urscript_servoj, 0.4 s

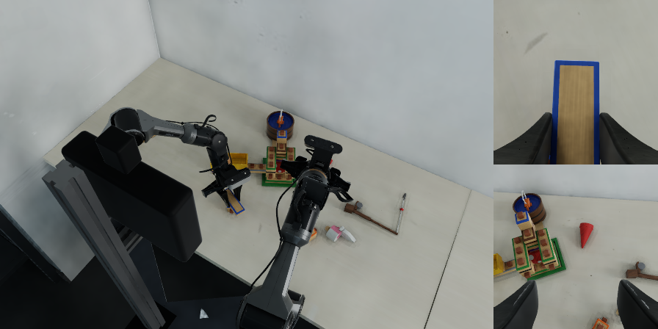R joints 8 54 -69 8 59 -1, 256 -231 372, 74 22 -63, 19 -97 -12, 57. L joints -38 106 -65 -33 53 96, 215 3 88, -20 -39 -90, -91 42 2, 31. Camera -346 -411 1176, 51 33 -79, 53 -85 -1
servoj([0.1454, 0.9373, -1.2074, 0.1454, 1.0307, -0.0160]) # right
rq_move(107) # right
servoj([-0.6649, 1.8480, -1.1401, -0.5721, 0.9324, 1.6673]) # left
rq_move(175) # left

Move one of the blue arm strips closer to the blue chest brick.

rq_move(106) # right
servoj([-0.7796, 1.9969, -1.2987, -0.6667, 0.8372, 1.5748]) # left
rq_move(255) # left
